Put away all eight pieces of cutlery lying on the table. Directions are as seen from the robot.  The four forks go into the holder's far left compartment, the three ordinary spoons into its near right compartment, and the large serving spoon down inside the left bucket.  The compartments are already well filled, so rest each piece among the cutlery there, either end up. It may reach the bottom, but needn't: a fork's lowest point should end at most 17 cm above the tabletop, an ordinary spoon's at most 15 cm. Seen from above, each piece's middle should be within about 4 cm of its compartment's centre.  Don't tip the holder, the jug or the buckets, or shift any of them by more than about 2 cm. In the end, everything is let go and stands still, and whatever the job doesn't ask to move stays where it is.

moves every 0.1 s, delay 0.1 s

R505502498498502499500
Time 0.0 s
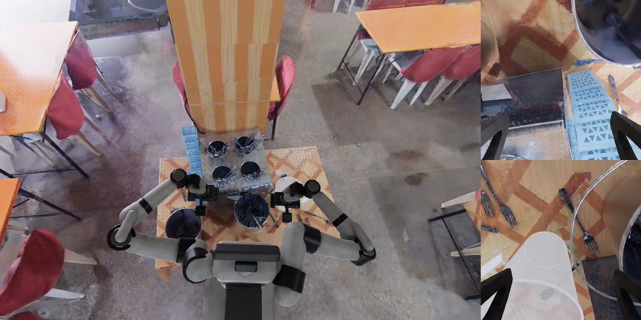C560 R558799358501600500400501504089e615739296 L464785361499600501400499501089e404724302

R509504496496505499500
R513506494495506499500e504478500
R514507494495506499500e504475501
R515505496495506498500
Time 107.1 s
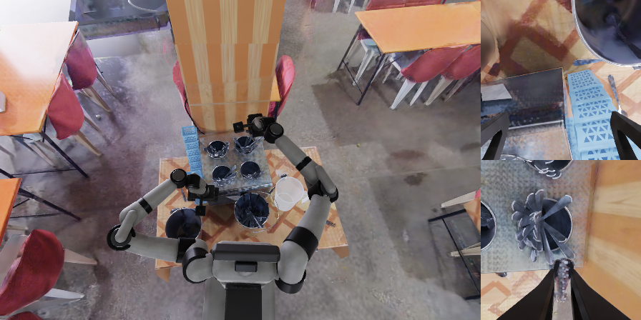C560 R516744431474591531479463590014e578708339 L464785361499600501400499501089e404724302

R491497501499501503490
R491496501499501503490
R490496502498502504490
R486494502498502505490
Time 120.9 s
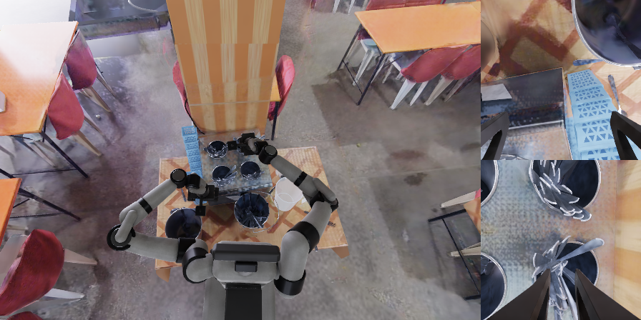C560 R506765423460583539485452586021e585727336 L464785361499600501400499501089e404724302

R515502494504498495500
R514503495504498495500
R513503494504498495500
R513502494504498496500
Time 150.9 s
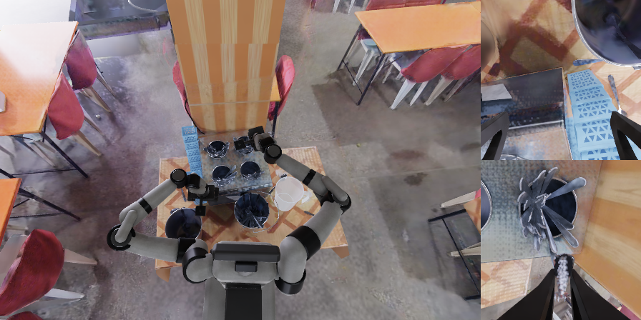C560 R521750425483583553471444578013e589712332 L464785361499600501400499501089e404724302

R484496502495502505490
R484495503496502505490
R484492503497502506490
R484493503496502506490
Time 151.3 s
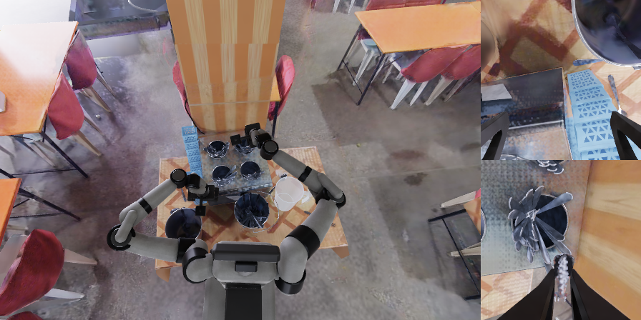C560 R515748427479584550476446580013e585713335 L464785361499600501400499501089e404724302

R486495502496501505490
R486496502496501505490
R485495502496501505490
R484494502495502506490
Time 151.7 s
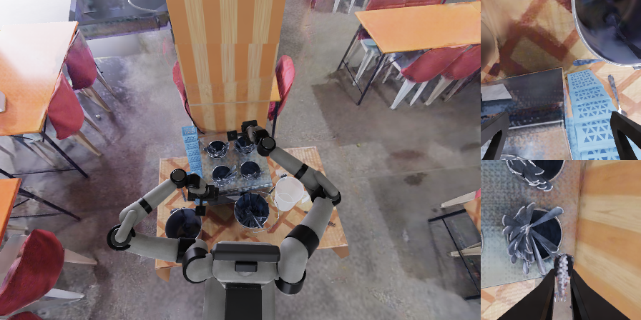C560 R511745428475584548480447583013e582714338 L464785361499600501400499501089e404724302

R484494501495502506490
R484493502496502506490
R484493502496501505490e487506507
R484494501495501505490
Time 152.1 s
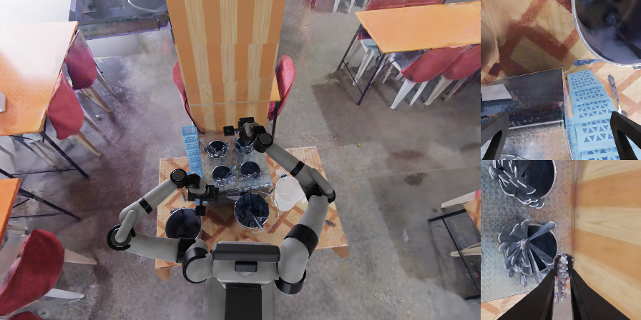C560 R505743430470584545486450585013e577715340 L464785361499600501400499501089e404724302

R483495502495502506490
R485499501494502506490
R484497501495501506490
R483496500495501506490
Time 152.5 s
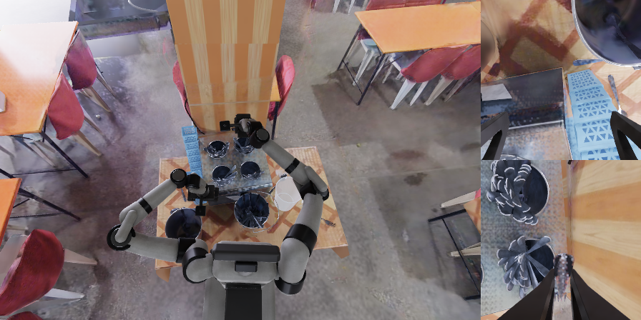C560 R500739431466584542491452587013e572715343 L464785361499600501400499501089e404724302

R483496500494502507490
R483495500494502507490
R487497499495501505490
R486498499495501505490
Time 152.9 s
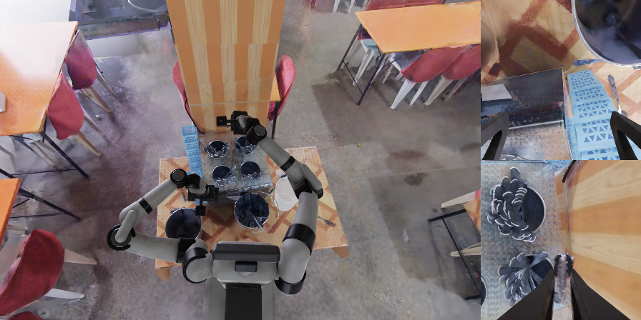C560 R495737432460583539497456590013e568716344 L464785361499600501400499501089e404724302

R485497500495501506490
R483495500494501507490
R482496498494501507490
R482496499494502507490
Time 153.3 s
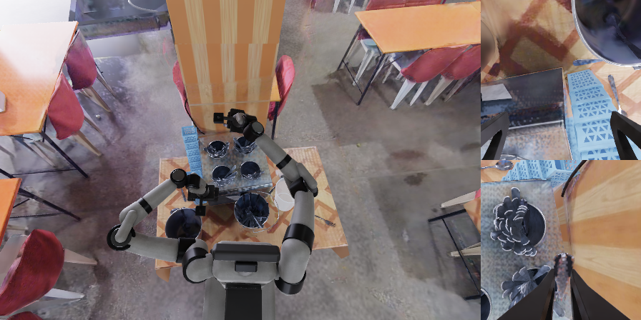C560 R490736433455582535501461592013e563716346 L464785361499600501400499501089e404724302

R483496499495501506490
R483497499494501506490
R483497498494501507490
R481496498494501507490
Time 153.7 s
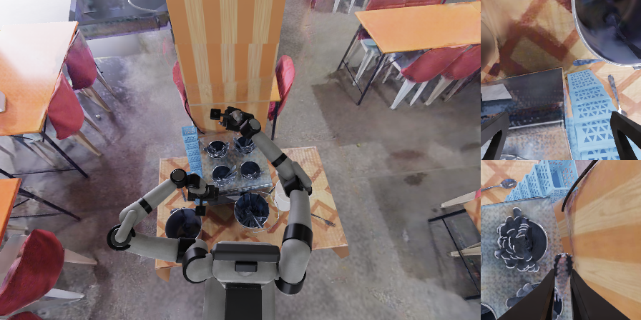C560 R485734434450580532506466594013e558716347 L464785361499600501400499501089e404724302

R481496498494501508490
R482498499493502508490
R486498498495501505490
R486502497494501505490
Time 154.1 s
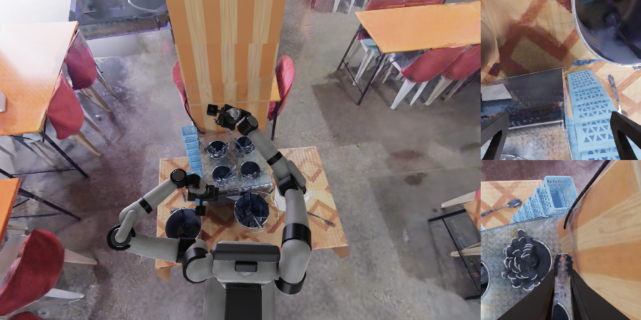C560 R479732434443577528511473596013e553716348 L464785361499600501400499501089e404724302

R484502498493502507490
R482501498493502508490
R480502498493501508490
R483503498493501507490
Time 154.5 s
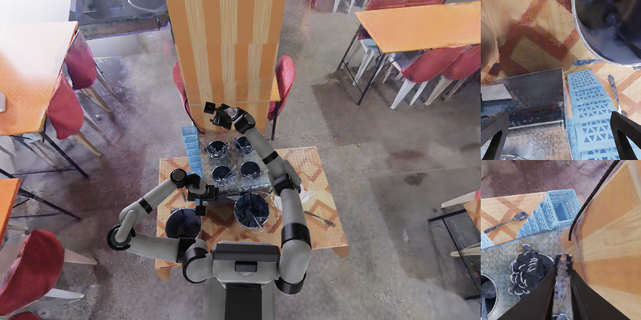C560 R474732434438575525515480597013e548716348 L464785361499600501400499501089e404724302

R488509498494501505505
R490513498496501505500
R491516499495501505500
R492517499495501505500
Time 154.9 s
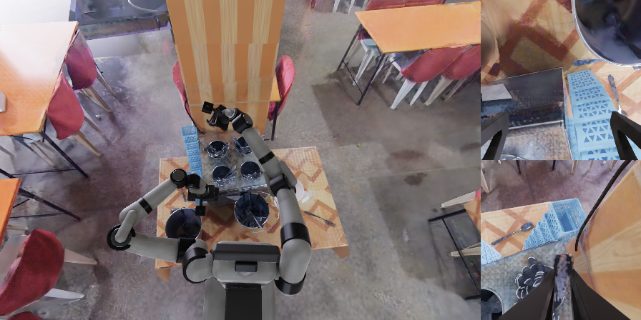C560 R470735434434572522517487598013e545718349 L464785361499600501400499501089e404724302

R491515499495501505500
R490515498495501505500
R492510498496500503500
R496511498498500502500
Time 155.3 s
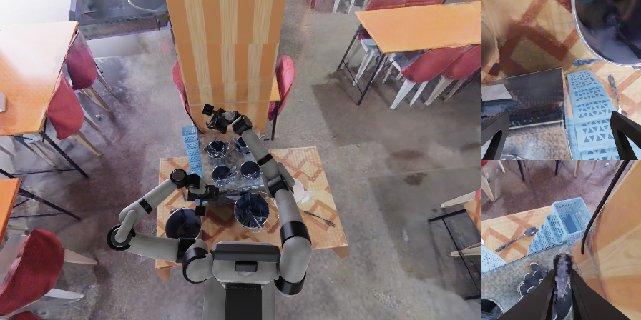C560 R468741435431570519520492598014e543721349 L464785361499600501400499501089e404724302

R499512498
R500516498
R502519499
R503519500
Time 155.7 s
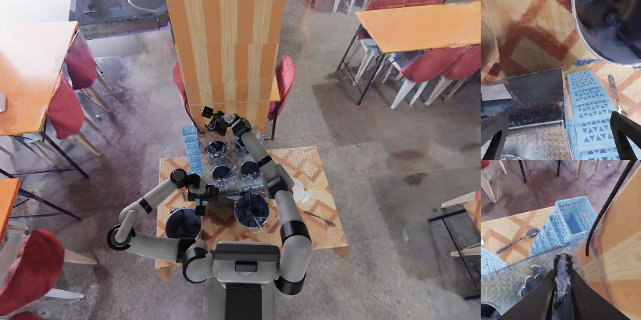C560 R467745434430569519519493598014e544724349 L464785361499600501400499501089e404724302

R502518500
R501517499
R501517499
R501512499
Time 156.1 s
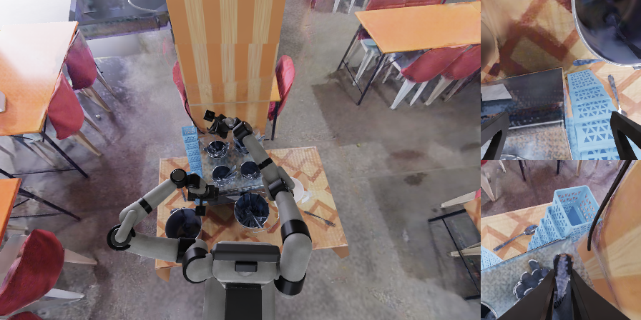C560 R468751435430569519520493598014e545727348 L464785361499600501400499501089e404724302

R501512499
R501513499
R501517498
R502519499
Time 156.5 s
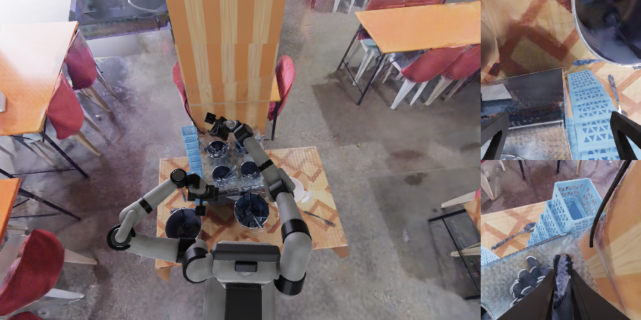C560 R469755435430569519519493598014e546730348 L464785361499600501400499501089e404724302

R502518499
R502518499
R502518499
R502517500
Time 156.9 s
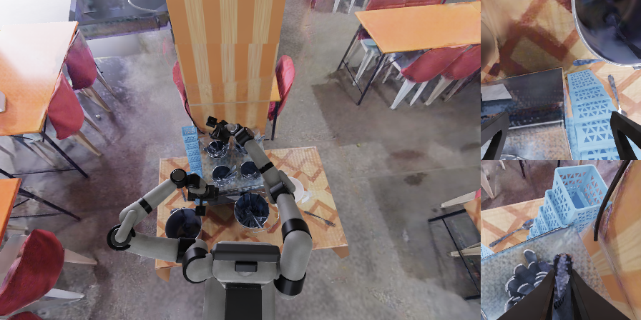C560 R470761434430569519519493598014e547733348 L464785361499600501400499501089e404724302

R501512499
R502511499
R502513500
R502514500
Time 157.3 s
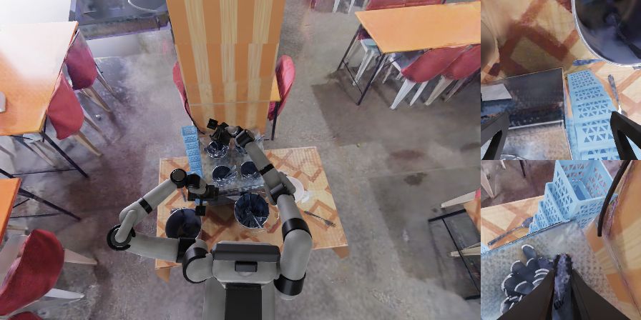C560 R470765434430569518519493598014e547735347 L464785361499600501400499501089e404724302

R501513500
R502513500
R502513500
R501511499
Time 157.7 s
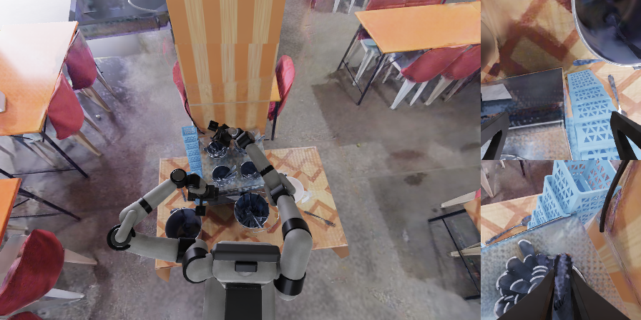C560 R471769434430569519519493598014e548737347 L464785361499600501400499501089e404724302

R502511499
R501510499
R501510499
R501509499
